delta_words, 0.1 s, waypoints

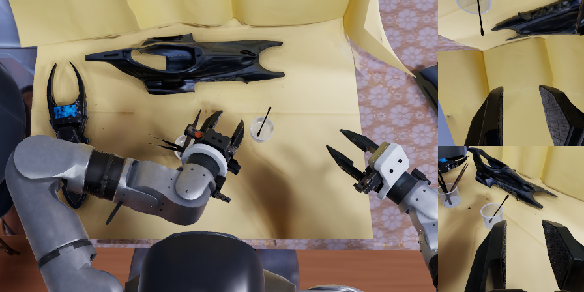R 190 857 138, -73 24 64, 67 2 74, 29. L 14 822 165, 35 60 72, -89 -2 45, 29. Camera 970, 0 99 15, 100 0 0

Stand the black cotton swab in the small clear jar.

R right 0 tipaway 0 open 1 L left 126 up 19 near 16 tipnear 18 cw 1 tipleft 8 open 1
